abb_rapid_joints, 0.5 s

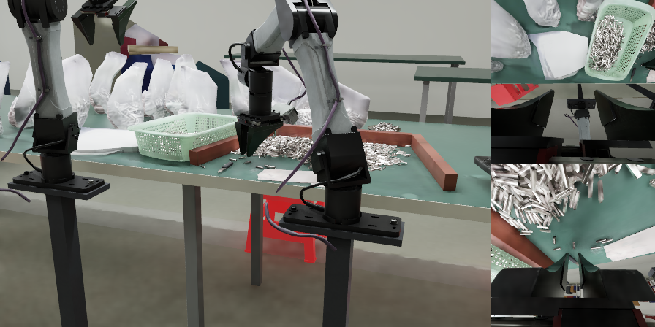R joints 39 122 94 -60 0 70, 290 -28 35, 4 3 -100, -51 -86 -5, 21. L joints 11 86 110 -87 5 11, 277 357 300, 47 1 -88, -1 -100 -1, 87. Camera -800 -424 340, 90 33 -28, 35 -94 0
T_ROB_R: MoveAbsJ [39.5,121.5,94.1,-59.6,-0.2,70.1], vmax, fine, tool0;
T_ROB_R: g_MoveTo 20.8;
T_ROB_L: MoveAbsJ [11.5,85.8,109.9,-86.7,5.0,10.7], vmax, fine, tool0;
T_ROB_L: g_MoveTo 87.0;

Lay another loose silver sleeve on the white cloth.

T_ROB_R: MoveAbsJ [38.9,123.4,93.9,-58.7,-0.1,70.1], vmax, fine, tool0;
T_ROB_R: g_MoveTo 21.2;
